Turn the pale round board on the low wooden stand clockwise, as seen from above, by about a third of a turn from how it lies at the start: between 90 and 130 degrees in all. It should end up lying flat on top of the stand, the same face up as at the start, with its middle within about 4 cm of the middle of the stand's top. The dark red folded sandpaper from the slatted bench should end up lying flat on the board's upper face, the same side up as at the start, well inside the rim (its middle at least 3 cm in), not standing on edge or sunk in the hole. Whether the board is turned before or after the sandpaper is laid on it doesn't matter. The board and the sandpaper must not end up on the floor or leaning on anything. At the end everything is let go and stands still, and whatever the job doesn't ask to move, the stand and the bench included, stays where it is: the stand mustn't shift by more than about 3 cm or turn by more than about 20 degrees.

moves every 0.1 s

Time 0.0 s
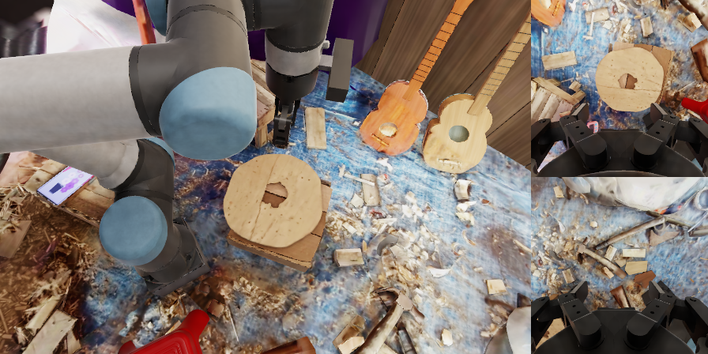C565 R575615215502600499479500402085 L510614329501600501480502402085

L499513498500507500460
L498525497500514499460
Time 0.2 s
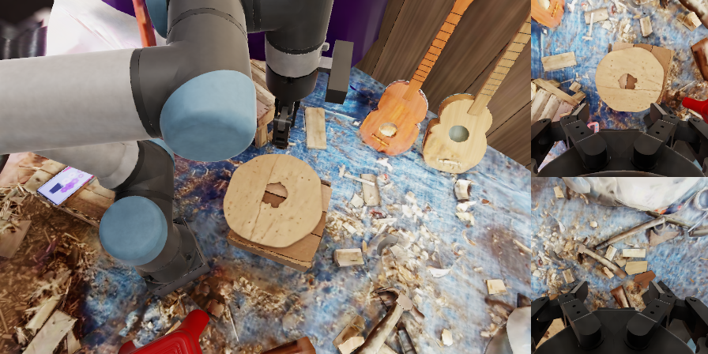C565 R575615215502600499479500402085 L510617329501600501476502403077

L496548494500527499460
L495560492500534499460
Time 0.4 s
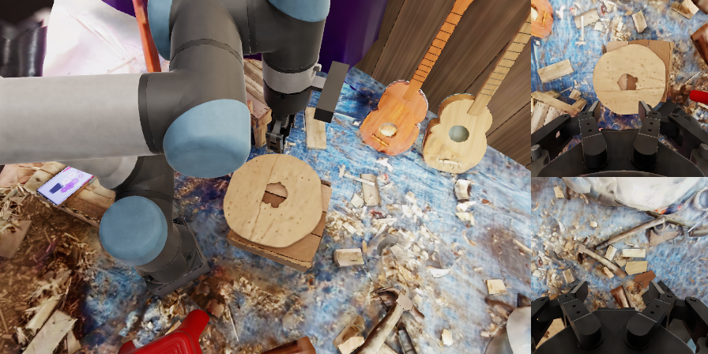C565 R575615215502600499479500402085 L509625328502600501460502409049

L493572489500541499474
L493574489500542498483
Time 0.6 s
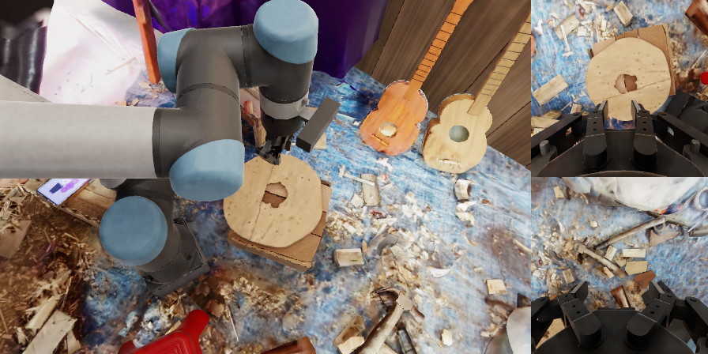C565 R575615215502600499479500402085 L508638326504600501438503422030

L493575489500543498495
L493575490500542499500
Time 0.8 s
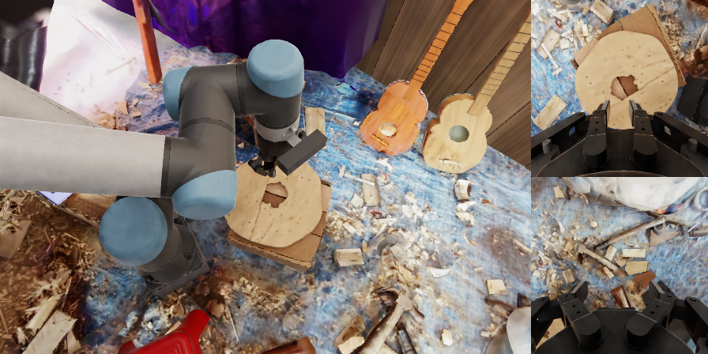C565 R575615215502600499479500402085 L508651324505600500419504441028

L495567491500532500500
L496560494500522500500
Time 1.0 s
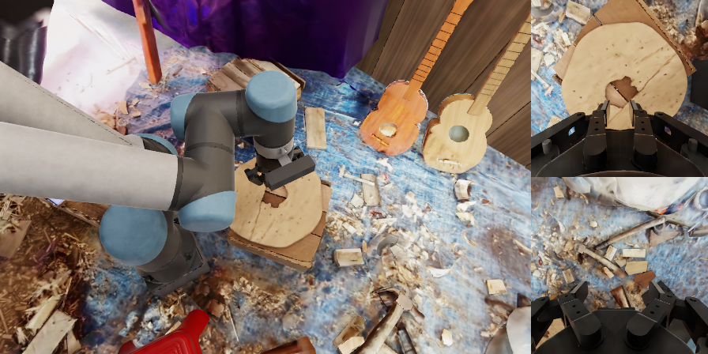C565 R575615215502600499479500402085 L507663323506600499409505458028

L498542496500509500500
L498531498500504501500
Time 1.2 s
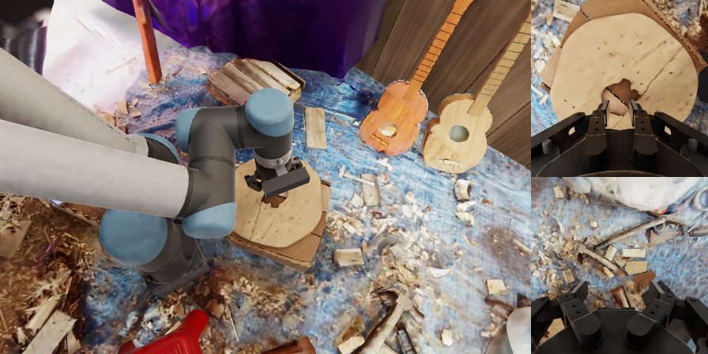C565 R575615215502600499479500402085 L507670322506600499407505463028

L499515498
L498508499
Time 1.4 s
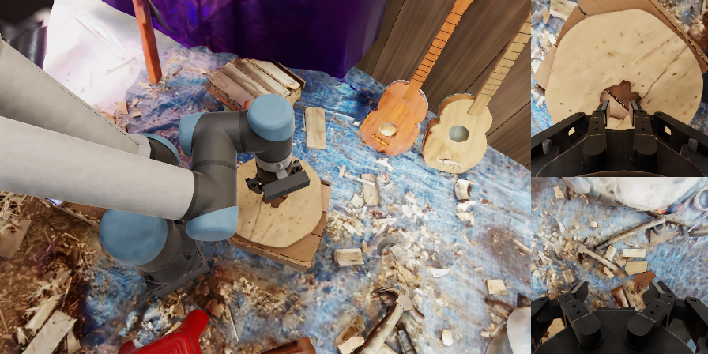C565 R575615215502600499479500402085 L507673322505600498407504463028

L498502499
L498502500
L498502500
L498502500
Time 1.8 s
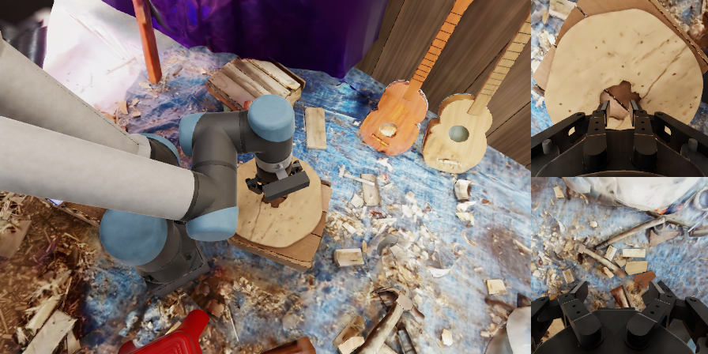C565 R575615215502600499479500402085 L507673322505600498407504464028

L498501500
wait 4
L500507498499500499500
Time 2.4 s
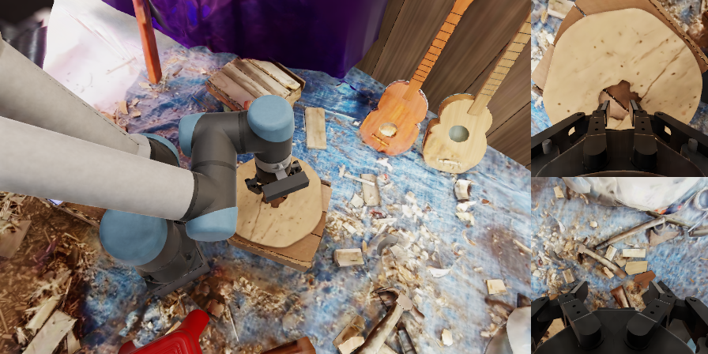C565 R575615215502600499479500402085 L507673322505600498407504464028

L501514497
L501516497
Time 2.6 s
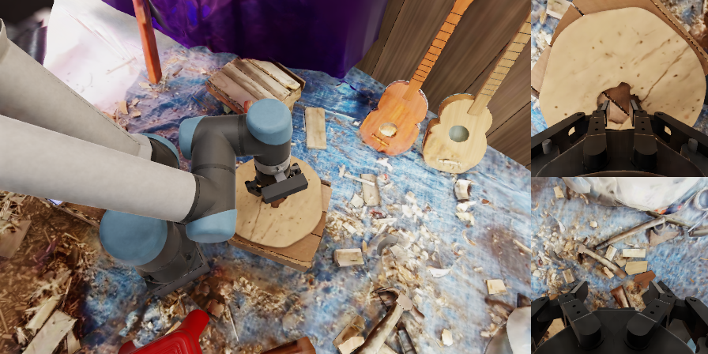C565 R575615215502600499479500402085 L507676321506600498407504464028

L501512499
L501508499
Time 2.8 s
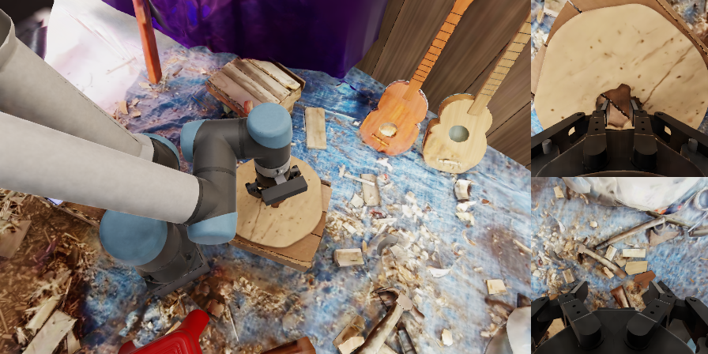C565 R575615215502600499479500402085 L507678321506600498407504464028

L501507500
L501504500500499500514
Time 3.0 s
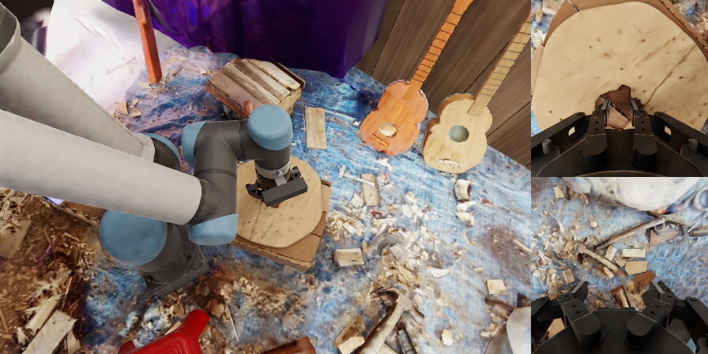C565 R575615215502600499479500402085 L507679321506600498407504464028

L500502500500499500514
L500500500500499500513
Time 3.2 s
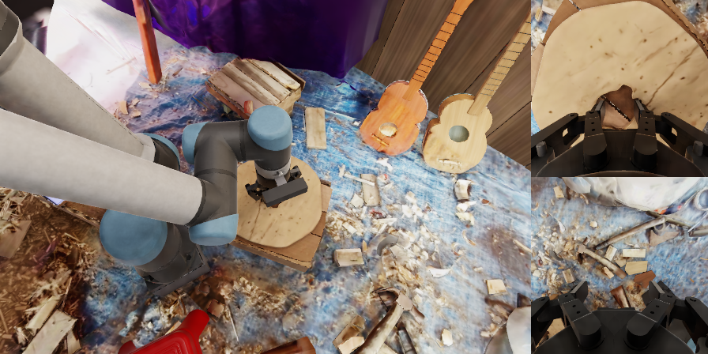C565 R575615215502600499479500402085 L507680321506600498407504463041

hold
hold
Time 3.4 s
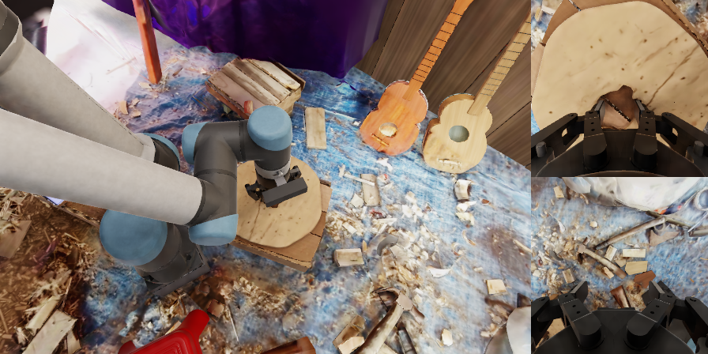C565 R575615215502600499479500402085 L507680321506600498407504463042

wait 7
L501500500500501500500
L501500499500504500500
L501500499500508500500
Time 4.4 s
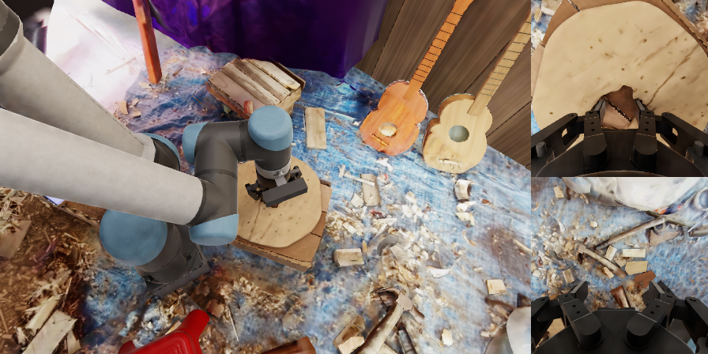C565 R575615215502600499479500402085 L507680321505600498406504465042

L501500498500513500500
L502500497500518499500
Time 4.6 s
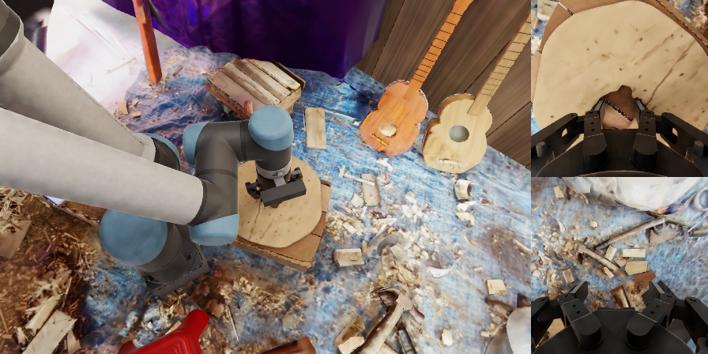C565 R575615215502600499479500402085 L507680321505600497404505473042

L502500496501522499500
L502500496501524499500
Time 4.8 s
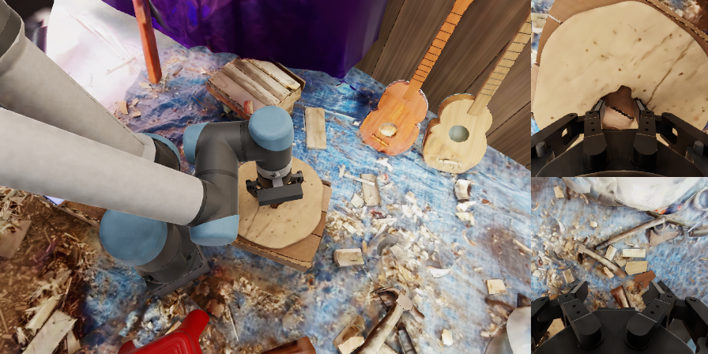C565 R575615215502600499479500402085 L508679320506600497401506487041

L502500496501525500500
L502500496501526500500
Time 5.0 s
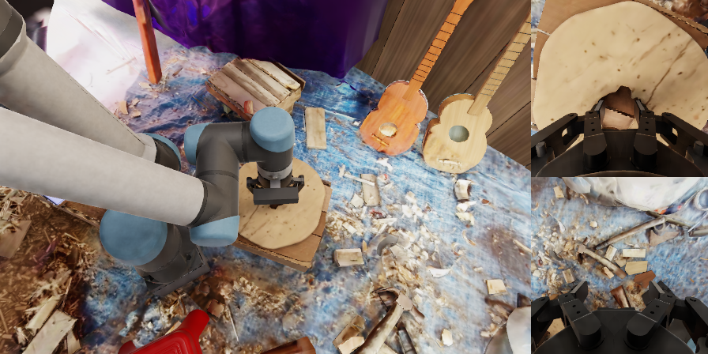C565 R575615215502600499479500402085 L508679320506600497400506503041

L502500495501526500500
L501500495501526499500
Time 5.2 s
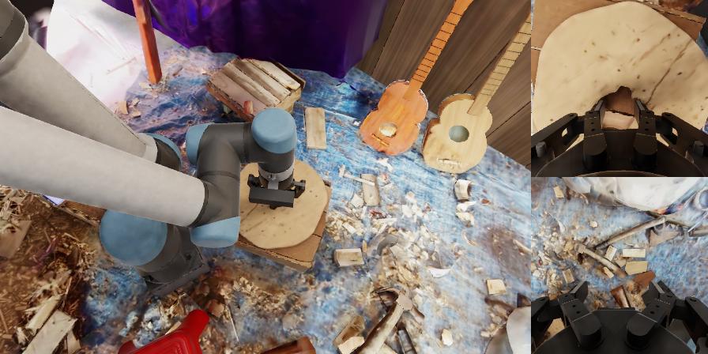C565 R575615215502600499479500402085 L509679319505600497402506519041

L501499496501525499500
L502499496501526499500
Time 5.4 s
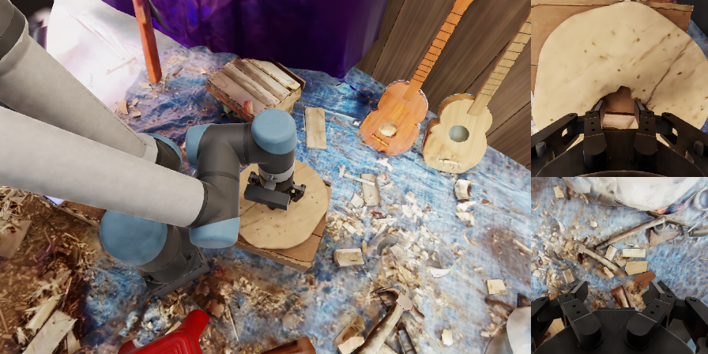C565 R575615215502600499479500402085 L509679319506600497406506534041

L502499495501526499500
L502500495501526499500
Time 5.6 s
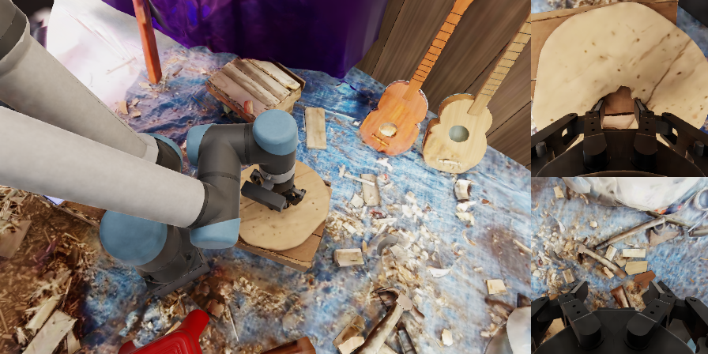C565 R575615215502600499479500402085 L509679318506600497413507549041

L502500495501525499500
L502500496501525499500
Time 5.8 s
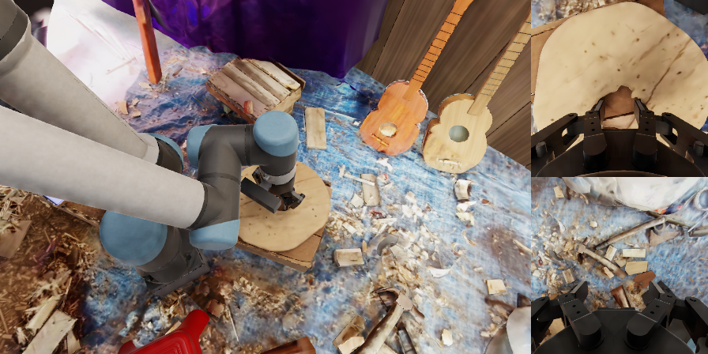C565 R575615215502600499479500402085 L510679317506600496421507562041

L502500496500526499500
L503500496500526499500
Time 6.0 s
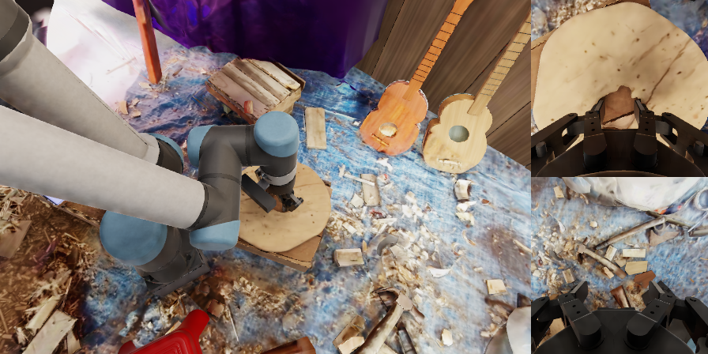C565 R575615215502600499479500402085 L510679317506600496432507573041

L503499495501526499500
L503499495501525499500
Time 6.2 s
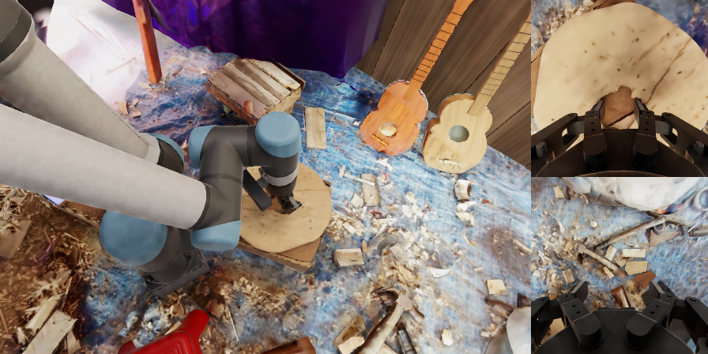C565 R575615215502600499479500402085 L510679316505600496445507583041

L502499495501526499500
L502500496501526499500
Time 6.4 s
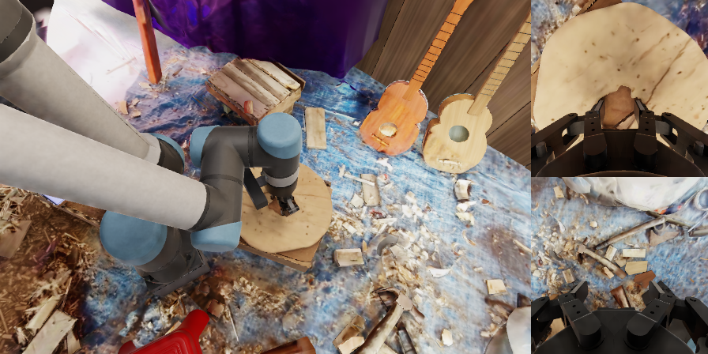C565 R575615215502600499479500402085 L511679315505600495459506591041

L502499496501526499500
L502499496501525499500
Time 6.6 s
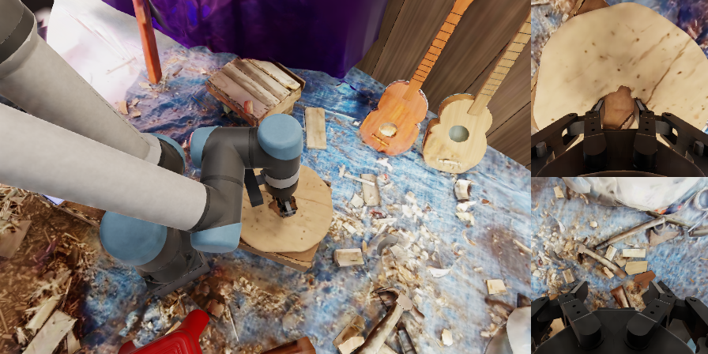C565 R575615215502600499479500402085 L511679315505600495474506596041

L502499496501525499500
L502500496501525499500
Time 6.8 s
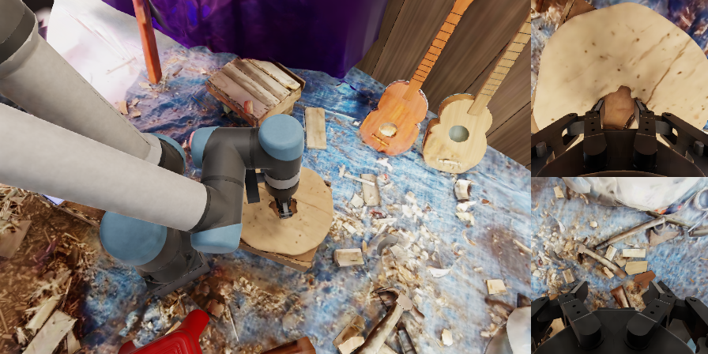C565 R575615215502600499479500402085 L511679314505600495489505599041

L502500496501521499500
L502500497500517499500
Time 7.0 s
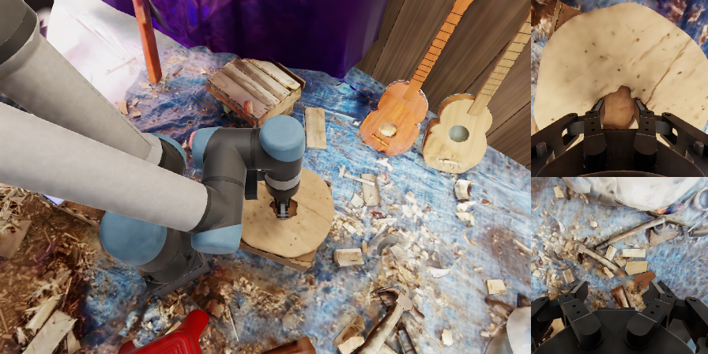C565 R575615215502600499479500402085 L512679314505600495502505600041

L502500498500509499491
L501500499500504500491
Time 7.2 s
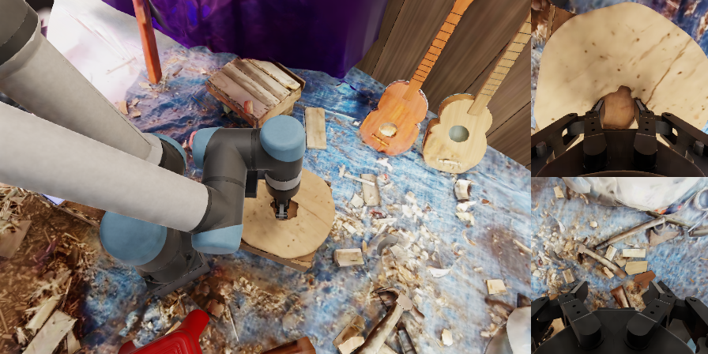C565 R575615215502600499479500402085 L512679313505600495508505600037

L500500499500500500491
hold
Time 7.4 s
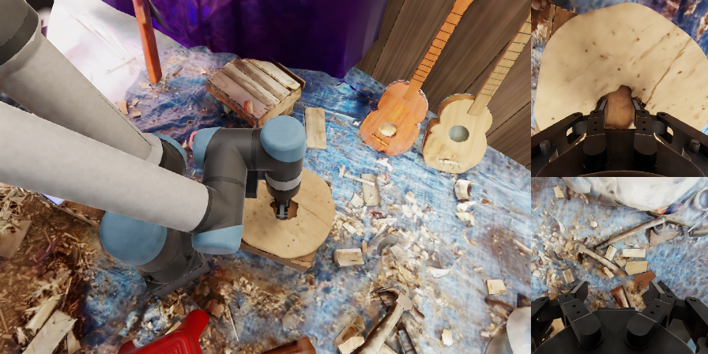C565 R575615215502600499479500402085 L512679313505600495508505600032

hold
L500500500
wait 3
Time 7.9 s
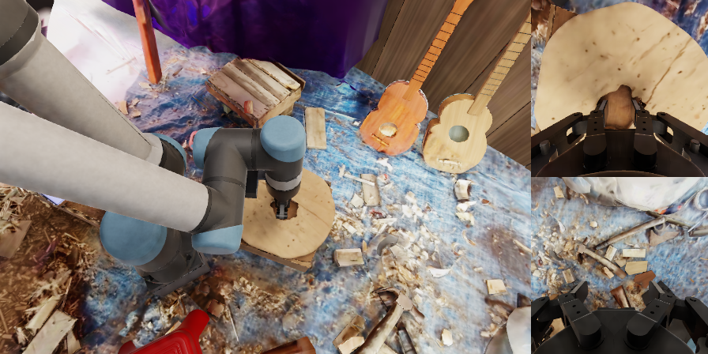C565 R575615215502600499479500402085 L512679313505600495508505600032

L500491501500500500537
L499483502500500500537
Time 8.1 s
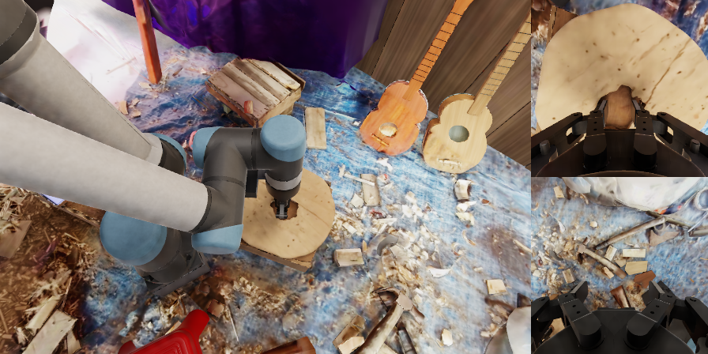C565 R575615215502600499479500402085 L512677313505600495508505600039

L497469510502499502537
L495463518504499504524
